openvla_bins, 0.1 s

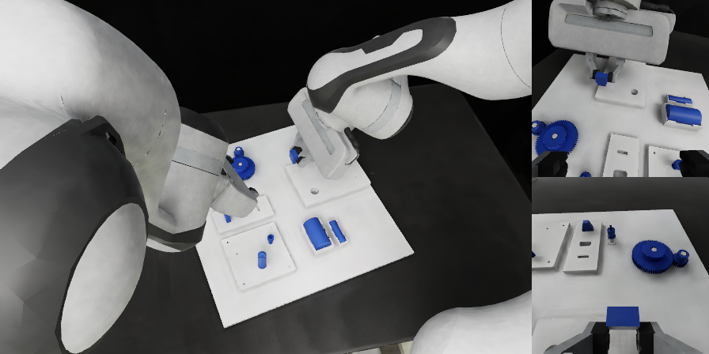R 69 -44 931, -54 64 55, -34 -76 55, 19. L -49 0 815, 58 23 79, 51 65 -56, 78. Camera 796, 0 -58 -81

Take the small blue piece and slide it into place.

128 129 128 128 128 128 0 128 131 130 126 128 129 255
